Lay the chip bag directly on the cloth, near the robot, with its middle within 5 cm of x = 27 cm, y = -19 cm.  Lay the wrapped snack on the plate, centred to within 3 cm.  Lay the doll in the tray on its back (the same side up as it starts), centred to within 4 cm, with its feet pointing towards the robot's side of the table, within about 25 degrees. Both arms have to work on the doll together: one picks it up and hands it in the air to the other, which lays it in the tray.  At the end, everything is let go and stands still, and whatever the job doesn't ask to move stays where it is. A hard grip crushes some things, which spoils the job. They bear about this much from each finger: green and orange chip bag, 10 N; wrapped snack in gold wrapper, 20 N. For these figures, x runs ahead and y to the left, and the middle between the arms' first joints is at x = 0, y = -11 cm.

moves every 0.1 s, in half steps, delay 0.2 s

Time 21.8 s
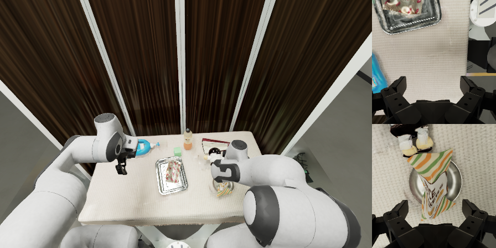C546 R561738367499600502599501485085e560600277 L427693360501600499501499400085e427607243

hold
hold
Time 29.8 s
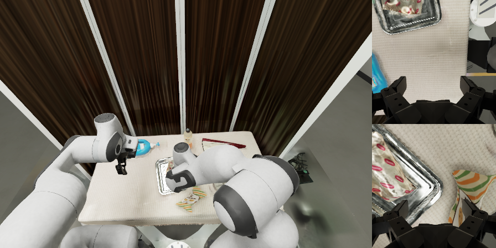C546 R496742367503600500586497449085e541601294 L427693360501600499501499400085e427607243

R464504556499476496500
R463506554499478496500
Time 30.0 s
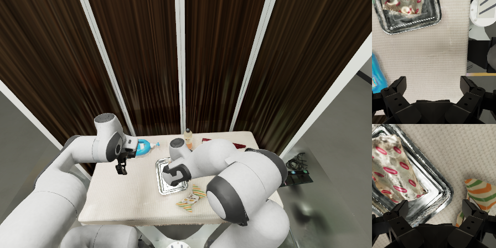C546 R493742371504600499589496455085e539603298 L427693360501600499501499400085e427607243

R463504554497478497500
R466502549497478497500
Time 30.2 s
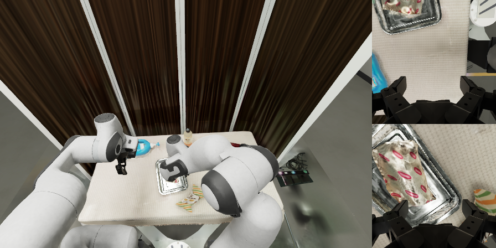C546 R489743378505600500593495463085e536605303 L427693360501600499501499400085e427607243

R472502543498482499500
R477502531499488498500
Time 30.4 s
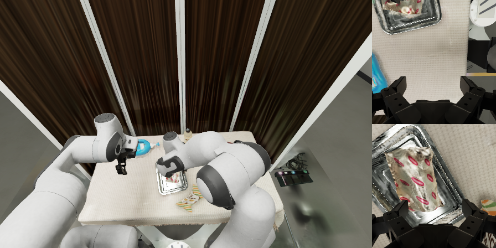C546 R485743385506600499596494474085e533608309 L427693360501600499501499400085e427607243

R486500516499492498500
R487498514499492498500
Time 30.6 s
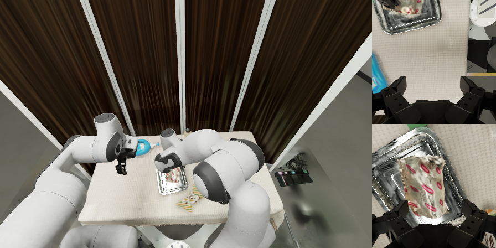C546 R483744388507600500597493477085e532609311 L427693360501600499501499400085e427607243

R487500514498492501500
R488500516
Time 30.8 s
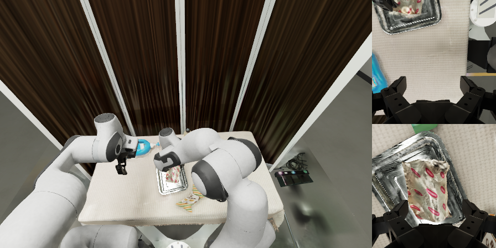C546 R482744390508600500598492481085e531610313 L427693360501600499501499400085e427607243

R489500513498496499500
R488498510498494499500
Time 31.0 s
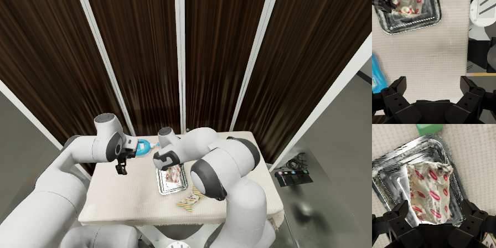C546 R481744392507600500598493483085e530611314 L427693360501600499501499400085e427607243

R488498510500494500500
R490500509500496500500
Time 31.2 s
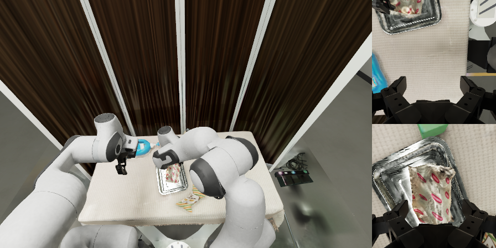C546 R480744393508600499599492485085e529612315 L427693360501600499501499400085e427607243

R491500507500496500500
R493498504
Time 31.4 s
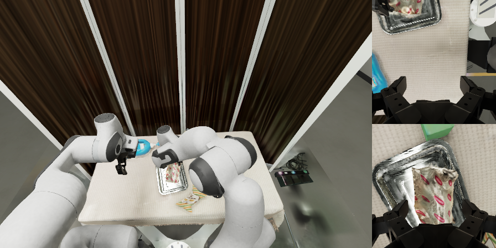C546 R479744394508600500599492487085e529612316 L427693360501600499501499400085e427607243

hold
R499496498
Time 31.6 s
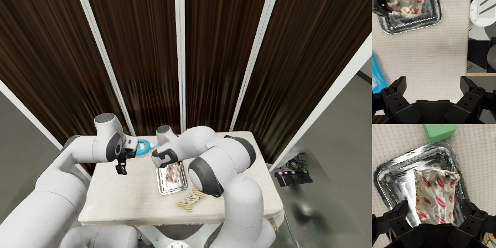C546 R478745395508600500599492488085e529613317 L427693360501600499501499400085e427607243

R499496498
R499496498
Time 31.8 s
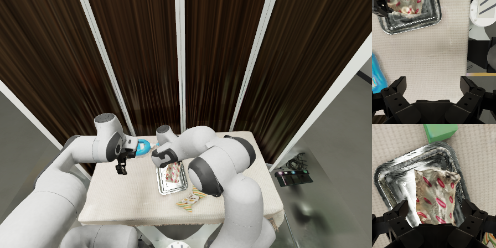C546 R478745395508600500599492488085e529613317 L427693360501600499501499400085e427607243

R497496497
R499498498
hold
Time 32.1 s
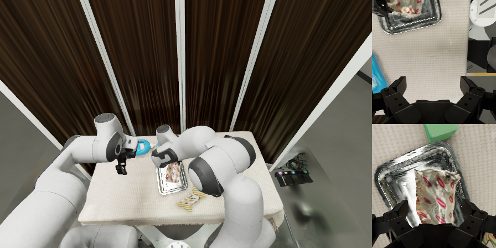C546 R478744395508600500599492488085e529613317 L427693360501600499501499400085e427607243

hold
hold
